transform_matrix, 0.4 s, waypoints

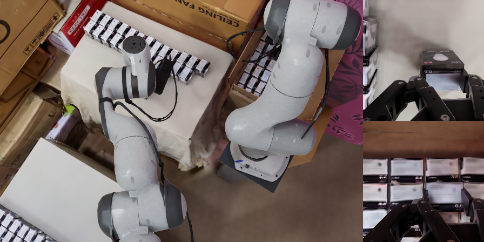R 113 -734 -47, 34 -1 -94, 3 -100 2, 44. L 456 -293 56, -2 8 -100, -18 98 8, 44. Camera 124 -16 1362, 11 -18 -98, -86 -51 0
right matrix: 0.941 0.031 0.336 0.113 0.035 -0.999 -0.005 -0.734 0.336 0.017 -0.942 -0.047; gripper: 0.044
left matrix: -0.984 -0.178 -0.025 0.456 -0.179 0.981 0.080 -0.293 0.010 0.083 -0.997 0.056; gripper: 0.044

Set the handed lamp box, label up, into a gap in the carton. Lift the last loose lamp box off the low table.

right matrix: 0.941 0.032 0.336 0.113 0.036 -0.999 -0.004 -0.734 0.335 0.016 -0.942 -0.055; gripper: 0.054
left matrix: -0.982 -0.188 -0.025 0.456 -0.189 0.980 0.065 -0.293 0.012 0.068 -0.998 0.054; gripper: 0.072
